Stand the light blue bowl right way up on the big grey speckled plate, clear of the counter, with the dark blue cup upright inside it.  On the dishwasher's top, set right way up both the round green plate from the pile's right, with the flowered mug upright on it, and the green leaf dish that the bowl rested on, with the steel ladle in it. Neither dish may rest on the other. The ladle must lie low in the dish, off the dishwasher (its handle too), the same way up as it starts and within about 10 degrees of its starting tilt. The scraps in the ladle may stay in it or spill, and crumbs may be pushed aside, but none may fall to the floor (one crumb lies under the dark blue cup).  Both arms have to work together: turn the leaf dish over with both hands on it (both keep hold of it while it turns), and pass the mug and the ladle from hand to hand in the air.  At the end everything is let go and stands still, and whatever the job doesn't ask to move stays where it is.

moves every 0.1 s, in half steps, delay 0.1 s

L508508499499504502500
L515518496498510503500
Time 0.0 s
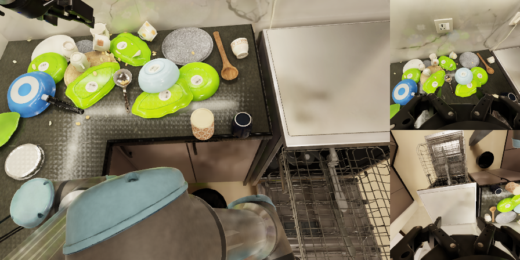C563 R607593314511587548401504515088 L427594371509587549598500483087

L539544491491524509500
L559568486486538512500
L590600478482556519500
L613624470476572522500
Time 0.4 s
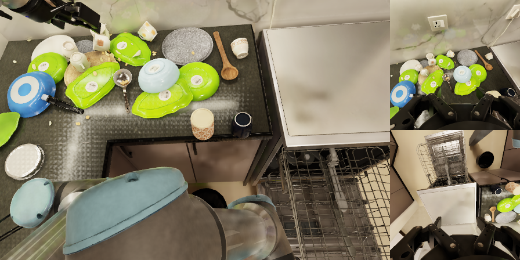C563 R607593314511587548401504515088 L431598370511588546597502474087

L630644463474584526500
L641656458473590527500
L645662456473594527500
L649666454475594529500
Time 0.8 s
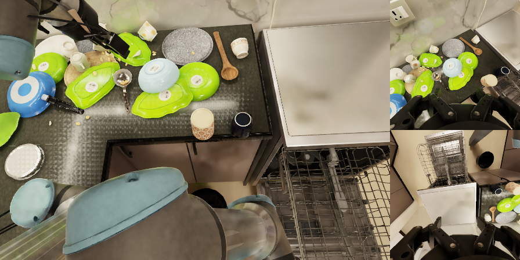C563 R607593314511587548401504515088 L445614366514594532583507445087

L647668453476596527500
L648668451476596527500
L647668450479596526500
L648668449480596525500
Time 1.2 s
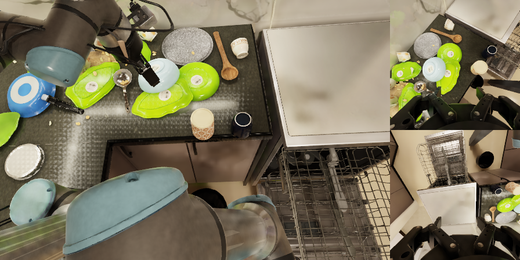C563 R607593314511587548401504515088 L463634361513598517554507416087

L645668449483594524500
L645668449485594524500
L631652454488586521500
L621638459492578519500
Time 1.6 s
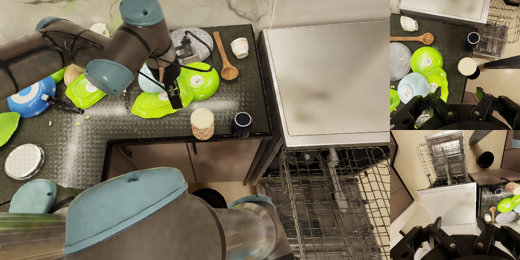C563 R607593314511587548401504515088 L480654355507600505517504402087

L593608466493560513500
L572584475496546509500
L546554484498530506500
L529532491499518504500
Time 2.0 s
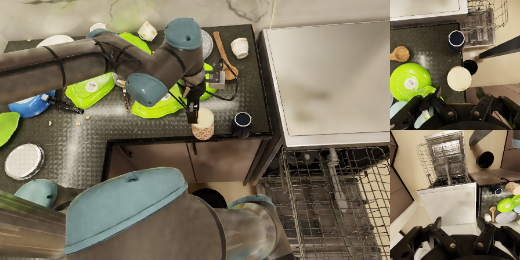C563 R607593314511587548401504515088 L492668351501600500490501400087

L516516494499510502500
L510508497
L504504498
hold
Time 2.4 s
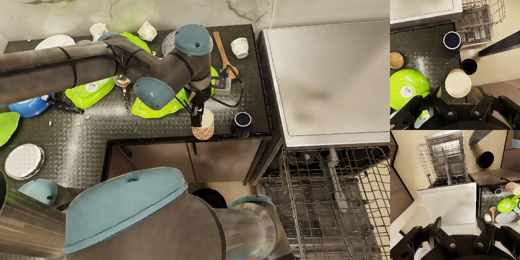C563 R607593314511587548401504515088 L495671350500600500484500401087

hold
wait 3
L503510500
L506520499
L506544499
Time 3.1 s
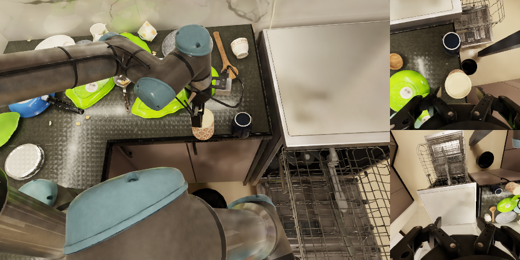C563 R607593314511587548401504515088 L495671350500600500484500401087

L506566499
L503576500
L503580500
L501568498
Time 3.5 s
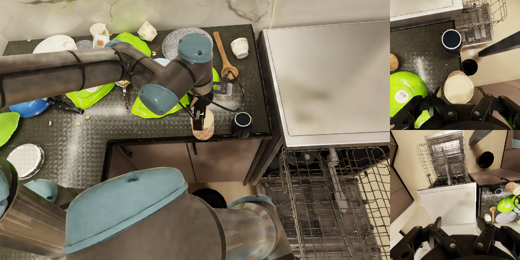C563 R607593314511587548401504515088 L496678350500600500484500401087

L498556499
L498536499
L498522499
L498512499500498500460
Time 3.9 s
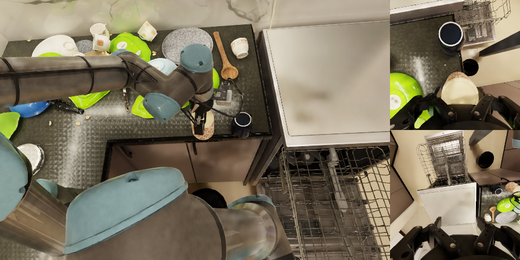C563 R607593314511587548401504515088 L496685350500600500484500401087

L498504499500498500460
L498502499500498500460
hold
L500500500500500500460
